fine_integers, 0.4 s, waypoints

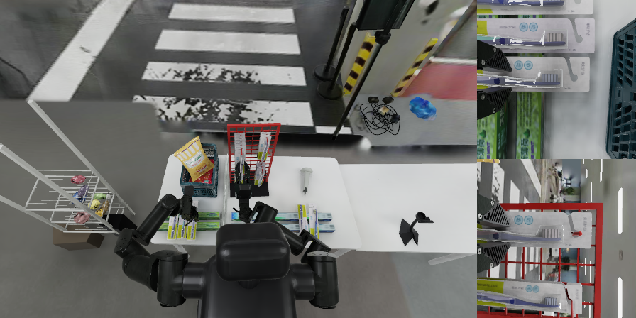R 533 14 423, 100 5 1, 5 -100 0, 21. L 375 288 64, 9 0 -100, 3 -100 0, 21. Camera -89 33 1429, 54 0 -84, 1 -100 1
53292,1433,42276,-21812,-475,-22090,2089,37531,28792,6397,31362,551,1417,2086

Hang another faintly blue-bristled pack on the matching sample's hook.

53752,1480,41892,-21688,-549,-22236,1427,37496,28839,10191,31412,551,1384,1347
